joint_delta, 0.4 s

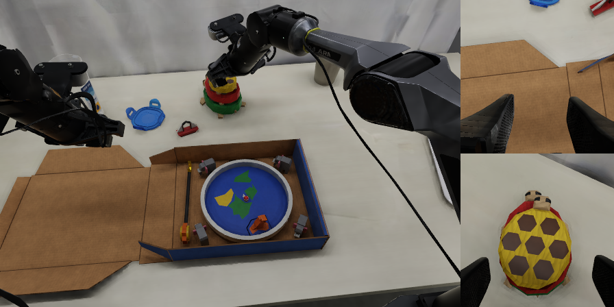R joints 26 142 -125 0 43 -3, 552 -7 112, 50 29 -82, 50 -86 1, 85. L joints -4 82 -47 -6 35 8, 317 259 164, 40 -6 -92, -17 -99 -1, 44. Camera -49 37 548, 63 -4 -78, -9 -100 -2

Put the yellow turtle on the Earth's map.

R503498500505497495501
